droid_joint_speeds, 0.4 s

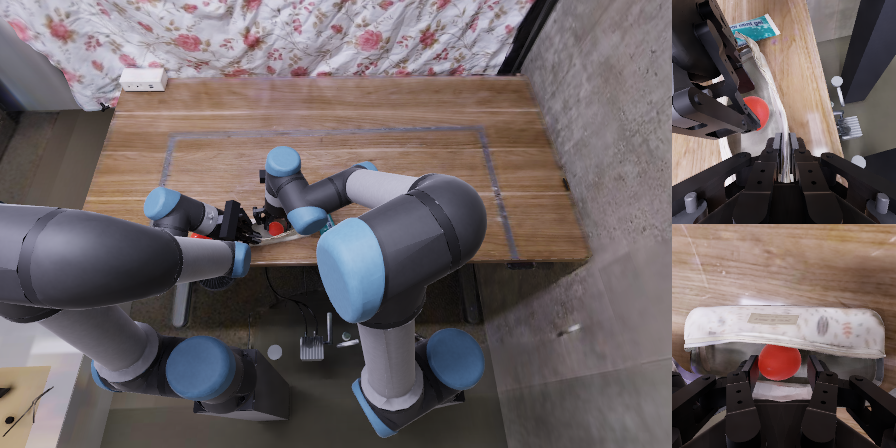R joints -154 -70 117 -140 -81 18, 395 135 44, -3 16 -99, 13 -98 -16, 46. L joints -188 -82 148 -167 -124 89, 356 196 48, 8 -58 -81, -97 13 -19, 7. Camera -119 2 1016, 47 -3 -88, -4 -100 1

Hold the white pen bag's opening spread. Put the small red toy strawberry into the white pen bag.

[-0.03, -0.21, -0.08, 0.30, 0.00, -0.03, 0.46, 0.00, 0.01, -0.02, 0.01, 0.00, 0.00, 0.76]
